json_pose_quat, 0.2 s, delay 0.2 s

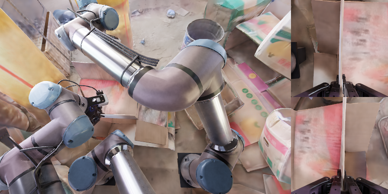R 536 232 386, -27 -6 -96, 96 -2 -27, 5. L 248 237 359, 11 -14 -98, 99 -5 12, 5. Camera 75 0 941, 43 2 -90, 2 -100 -2
{"right": {"position": [0.536, 0.232, 0.386], "rotation": [0.074, -0.703, -0.698, 0.118], "gripper": 0.005}, "left": {"position": [0.248, 0.237, 0.359], "rotation": [0.091, 0.726, 0.682, -0.008], "gripper": 0.005}}

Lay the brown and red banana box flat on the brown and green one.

{"right": {"position": [0.538, 0.263, 0.325], "rotation": [0.074, -0.703, -0.697, 0.120], "gripper": 0.000}, "left": {"position": [0.249, 0.267, 0.300], "rotation": [0.091, 0.725, 0.682, -0.010], "gripper": 0.000}}
